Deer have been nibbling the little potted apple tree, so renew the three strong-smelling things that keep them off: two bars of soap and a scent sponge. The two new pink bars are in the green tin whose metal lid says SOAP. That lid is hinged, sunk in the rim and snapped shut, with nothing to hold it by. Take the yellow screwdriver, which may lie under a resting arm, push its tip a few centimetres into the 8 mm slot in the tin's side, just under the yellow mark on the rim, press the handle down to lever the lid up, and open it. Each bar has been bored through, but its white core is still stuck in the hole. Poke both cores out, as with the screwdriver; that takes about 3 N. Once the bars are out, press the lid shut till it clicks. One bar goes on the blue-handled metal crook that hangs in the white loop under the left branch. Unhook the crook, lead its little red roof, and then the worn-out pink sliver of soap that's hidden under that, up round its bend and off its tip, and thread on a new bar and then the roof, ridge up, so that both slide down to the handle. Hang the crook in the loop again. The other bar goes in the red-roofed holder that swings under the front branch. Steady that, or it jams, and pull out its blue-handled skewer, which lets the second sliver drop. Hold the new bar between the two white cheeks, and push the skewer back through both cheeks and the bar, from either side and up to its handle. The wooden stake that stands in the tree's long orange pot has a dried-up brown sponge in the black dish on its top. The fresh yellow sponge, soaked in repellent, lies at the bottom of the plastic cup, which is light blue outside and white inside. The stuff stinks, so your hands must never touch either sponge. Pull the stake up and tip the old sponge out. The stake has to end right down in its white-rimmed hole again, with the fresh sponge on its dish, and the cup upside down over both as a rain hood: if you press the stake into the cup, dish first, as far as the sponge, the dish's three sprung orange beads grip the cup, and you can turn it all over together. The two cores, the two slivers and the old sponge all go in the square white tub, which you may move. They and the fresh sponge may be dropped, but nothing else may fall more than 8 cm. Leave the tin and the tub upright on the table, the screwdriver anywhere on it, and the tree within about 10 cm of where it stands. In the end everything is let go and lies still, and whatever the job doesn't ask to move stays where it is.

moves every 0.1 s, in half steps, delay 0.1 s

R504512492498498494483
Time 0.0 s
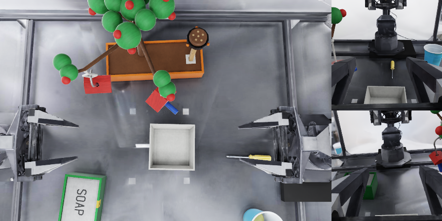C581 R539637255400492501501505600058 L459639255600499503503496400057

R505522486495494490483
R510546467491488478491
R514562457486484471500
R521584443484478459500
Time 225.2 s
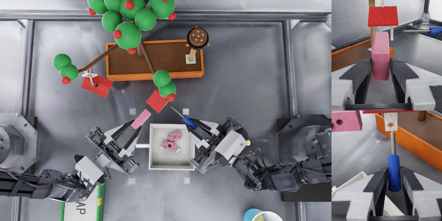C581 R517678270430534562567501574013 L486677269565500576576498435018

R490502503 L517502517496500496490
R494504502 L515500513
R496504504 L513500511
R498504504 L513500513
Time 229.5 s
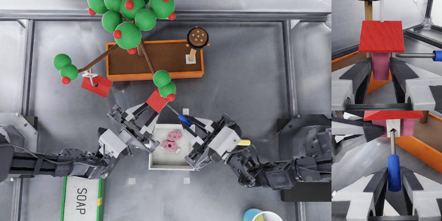C581 R514678272430535563567501574013 L498677282565501576576494435018

R491502512
R489502513
R491502512
R496500506
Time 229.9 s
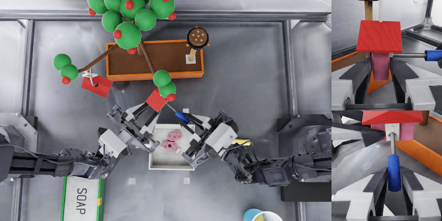C581 R512678274431535563567501574013 L498677282565501576576494435018

R498500502
hold
hold
R492502506 L500500498
R485502513502500500490 L504498496
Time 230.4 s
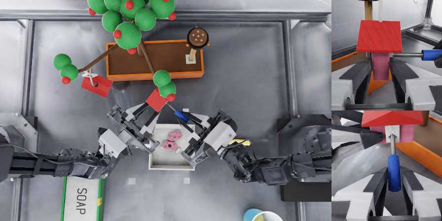C581 R512678275431535563567501574013 L498677282565501576576494435018

R481502519 L502500496
R481502519504500502490 L504500496
R487502511
R489500511
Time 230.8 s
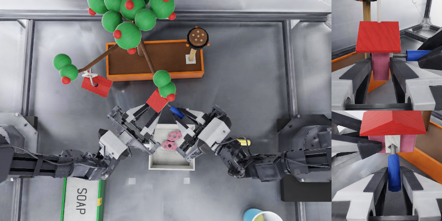C581 R508678277430534563567499574013 L499676282565501576576494435018

R489502513
R489500513500502502490 L502502500
R489500513 L502500498
R489502511500502504490 L502500498
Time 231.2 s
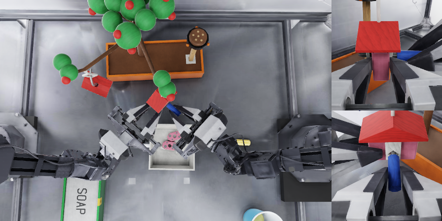C581 R506678279430533564567499574013 L499676281565501576576494435018

R489500513 L504500498
R490500508
R494498506 L506500496
R496498504 L508498492
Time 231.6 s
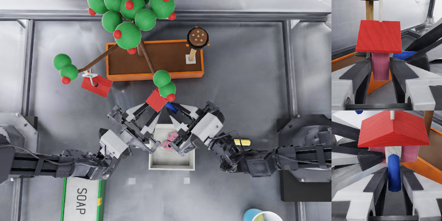C581 R505679281430532564568499574013 L498677282564501577577494436018

L507498490
R496498500 L507500490
L507498490
R496498500 L507498490
L505500490
L507498490
L507498490
L507498490
L507498490
R496498500 L507498490
L507498490
R498498500500500500525 L505500490500504498515
R496498500500500502525 L505498490500504498515
R498498500500500502518 L504500492500504500511
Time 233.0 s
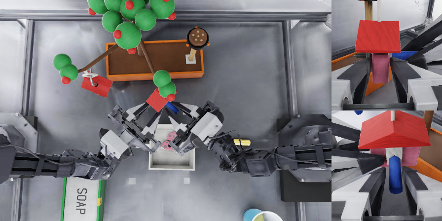C581 R505679281431532565568500573025 L499677282564501577577495437024

R496498496 L506498492
R494498490 L507498488500506500500
R493498488 L507498488500506500500
R493498488 L507498488500506498500
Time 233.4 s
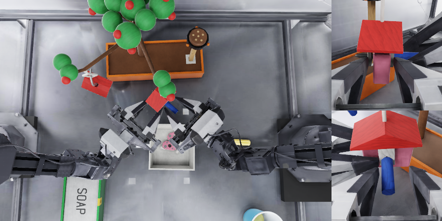C581 R505679283432532566570500572034 L498677283563501578578494437028

R501494484 L507496488500506498500
R507492478 L507498488500506500500
R520486465 L490496468500506500500
R534478454 L474496453
R542514460514486491500 L455498446
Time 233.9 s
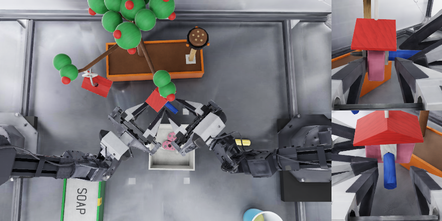C581 R507678280431532565569500573036 L499677280565501576576495435031

R549560472527480479500 L442496457
R546568506537474480500 L430512498502496498500
R543558528539470488500 L421528530504498500500
R541538554532472496500 L425538556
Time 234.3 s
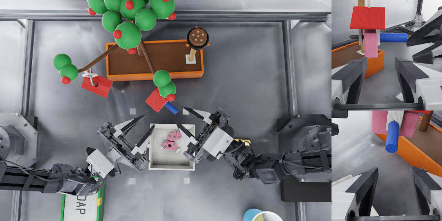C581 R513685277425527561558483580036 L491678271568500574574495432031

R543526566524476499500 L431540564504498502500
R543520566514478503500 L445534555504496504500
R543520564508478504500 L454530544504496506500
R543520562500480506500 L469520528502496506500
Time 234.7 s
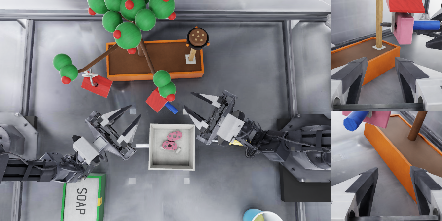C581 R518688288416518552547472584036 L483683278568498573573495432031

R543520560494482508500 L475514521502496504500
R543520558489482511500 L479510519500494504500
R543520558483482511500 L479510519500494504500
R543520556479480513500 L481508519500494504500
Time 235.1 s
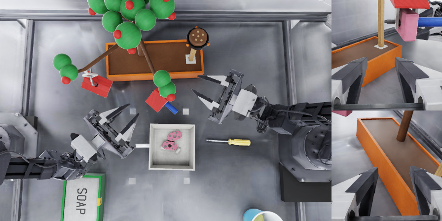C581 R524690300410513542539478590036 L482684279569497572572496431031

R541518554479478515500 L481508519500494504500
R537514556479474517500 L481508519500494504500
R535512554479470517500 L481508519500494504500
R537512556481464517500 L481508519500494504500
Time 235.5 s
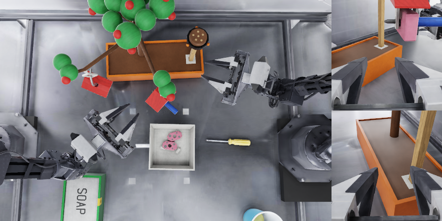C581 R530693312404508528527493596036 L482684279569497573572496431031

R537512556485458517500 L483508515
R516518541493460512500 L487506511
R495522528498466508500 L487506511
R482518509500476504500 L487506511
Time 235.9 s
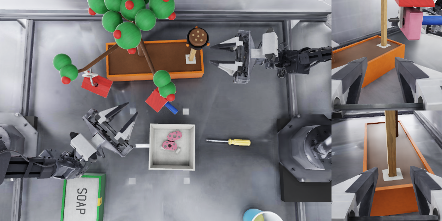C581 R535695322400501505505501600036 L481684280568498573573496432031

R486512507498484504500 L487506513
R492504502498492502500 L487506511
R496500498 L491504510
R498496498 L490502508
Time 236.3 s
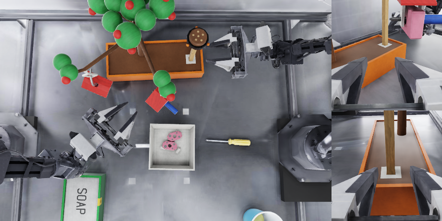C581 R533698323400500495495500600036 L481685280568498573573497432031

R500498498 L490502508
R500496498 L490502508
R500496498 L492502508
R500496498 L492502508
R500496496 L494502506
R500496496 L494502504
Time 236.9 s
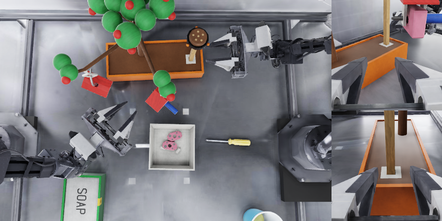C581 R532698323400500494494500600036 L480685280568498574574497432031

R500496496 L494502504
R500496496 L494502504
R500496496 L496502504
R500496498 L496502504
R500498498 L496502504
R500496496 L496502504
R500498496 L496502504
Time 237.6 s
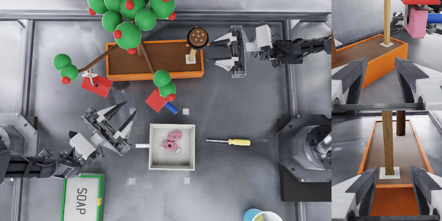C581 R532698324400500495495501600036 L480685281567498574574497433031

R500498496 L496502504
L496500502
R500498496
R500498496
R500498496
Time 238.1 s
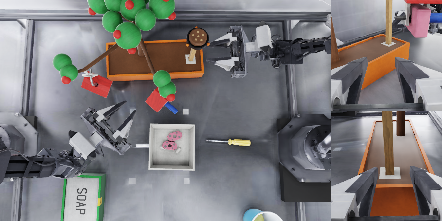C581 R532698324400500495495501600036 L480685281567498574574497433031

R500498498
R478500493
R460500492
R451504486498496500500
R455506488
R474504497
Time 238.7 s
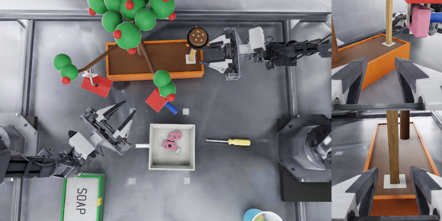C581 R527698322400499494494502600036 L479685281567498574574497433031

R478504501
R478502503
R476504501
R476502499
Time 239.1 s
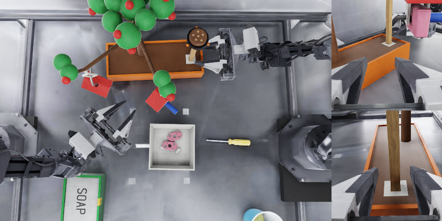C581 R523698322400499494494502600036 L479685281567498574574497433031

R478502501
R478502501
R480502501
R486502501
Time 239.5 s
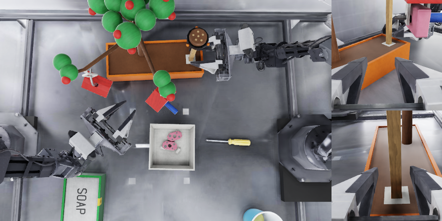C581 R520698321400499494494502600036 L479685281567498574574497433031

R490500503
R494502502
R494502502
R494502502
R494500502
R494500502
R496500502
R496500502
R496500502
R496500502
R496500502
R496500500
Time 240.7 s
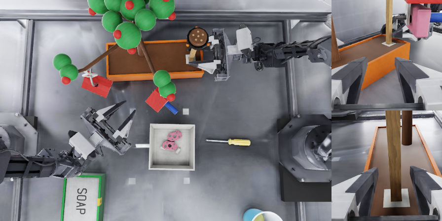C581 R519698321400499494494502600036 L479685281567498574574497433031

R496502498
hold
hold
R498502500500500498464
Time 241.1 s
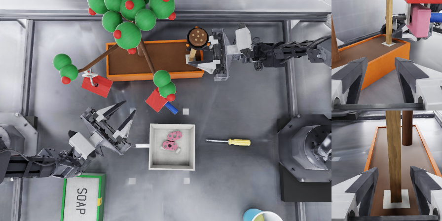C581 R519698321400499494494502600036 L479685281567498574574497433031

R498500500500500498464
R500500502500500500479
R500498500500500500489
R500498500500500500489
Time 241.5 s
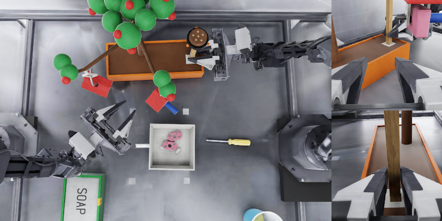C581 R519699321400500494494503600012 L479685281567498574574497433031

R500498500500500500489
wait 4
R500480500
R500460500
R500438498
R500428498
R503412486
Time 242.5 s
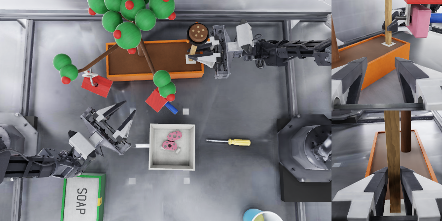C581 R519694322400501494494504600012 L479685281567498574574497433031

R507400476502498500490
R521432437502496496490
R533470402501492490490
R540500380499490488490
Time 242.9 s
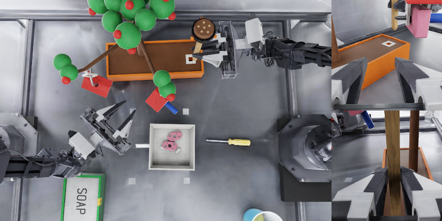C581 R521679315400502493493504600012 L479685281567498574574497433031

R542506374499488488490
R544508374501488490490
R544510374503486490490
R544512372503482490490
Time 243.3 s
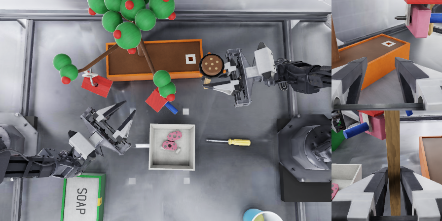C581 R528680294401509486486505599012 L479685281567498574574497433031

R544514374503482490490
R544514374506478492490
R546516374508476494490
R530520424520490491490
